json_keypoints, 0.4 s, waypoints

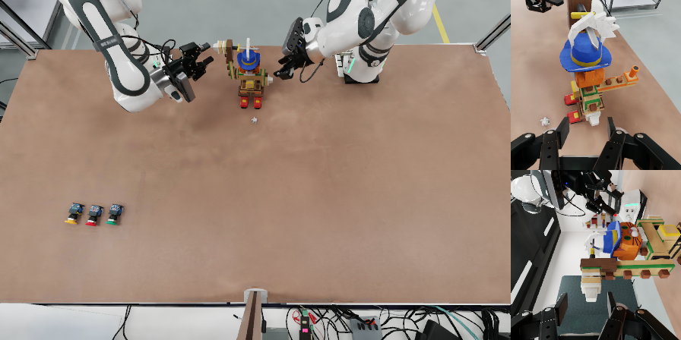R 148 -156 289, -63 77 1, 0 1 -100, 56. L 163 100 225, -31 -58 -75, -93 34 12, 55. Camera 826 28 928, -33 -2 -94, 0 100 -2
{"right": {"points": [223.5, -249.2, 288.2, 147.6, -156.6, 327.0, 147.8, -155.9, 250.6]}, "left": {"points": [199.5, 170.0, 315.4, 127.7, 113.1, 229.3, 197.3, 87.5, 220.6]}}

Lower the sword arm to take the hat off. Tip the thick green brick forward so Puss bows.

{"right": {"points": [225.6, -248.2, 286.1, 149.8, -155.2, 324.2, 149.7, -155.2, 248.3]}, "left": {"points": [166.6, 171.9, 287.8, 109.5, 92.0, 209.6, 181.8, 78.3, 205.5]}}
